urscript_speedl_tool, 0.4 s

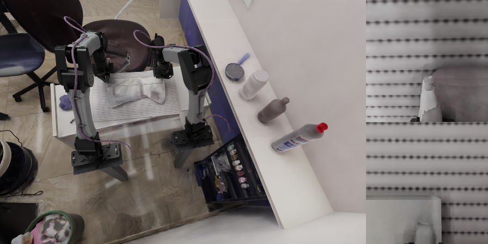R -4 837 633, -4 97 22, 99 0 17, 9. L -295 844 584, 1 98 -17, 98 2 18, 9. Camera 881, 12 91 40, 99 -13 0

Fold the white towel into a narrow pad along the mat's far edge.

speedl(in_tool([0.000, -0.001, 0.000, 0.00, 0.00, 0.00]), a=5) # right
rq_move(255) # right
speedl(in_tool([0.001, 0.000, -0.001, 0.00, -0.01, 0.00]), a=5) # left
rq_move(255) # left
